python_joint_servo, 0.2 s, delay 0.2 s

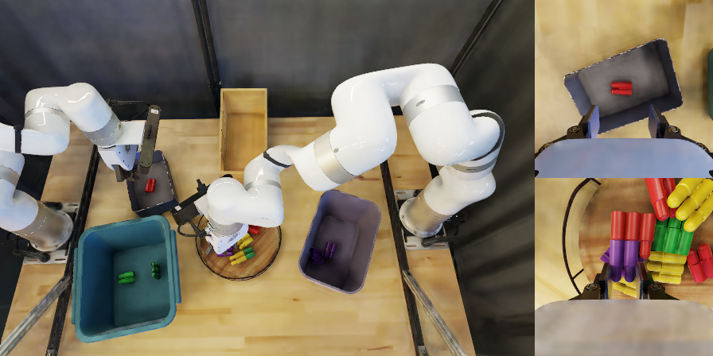R joints 188 -25 -181 68 6 37 54, -82 21 75, -10 11 -99, 62 -77 -14, 27. L joints -3 -34 29 22 18 51 15, 132 271 146, -1 -4 -100, -100 5 0, 59. Camera -320 -88 991, 43 0 -90, -4 -100 -1
right.servo_j([3.276, -0.435, -3.160, 1.191, 0.112, 0.637, 0.938])
right.gripper.move(0.027)
left.servo_j([-0.051, -0.598, 0.511, 0.384, 0.311, 0.887, 0.261])
left.gripper.move(0.059)

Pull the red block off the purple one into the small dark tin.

right.servo_j([3.279, -0.218, -3.157, 1.015, 0.025, 0.529, 0.798])
right.gripper.move(0.000)
left.servo_j([-0.111, -0.783, 0.378, 0.396, 0.242, 0.805, 0.113])
left.gripper.move(0.060)
